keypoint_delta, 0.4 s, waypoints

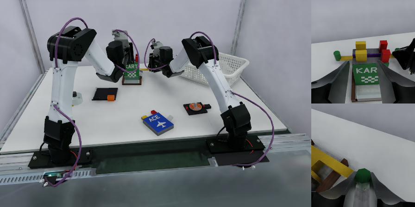R -26 553 1203, -48 14 87, 88 0 48, 22. L -145 425 1062, 3 -11 99, 100 -3 -3, 45. Camera 607, 0 56 83, 100 0 0

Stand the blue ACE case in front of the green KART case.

R500499500520501511482501490 L504484450529561490522581501
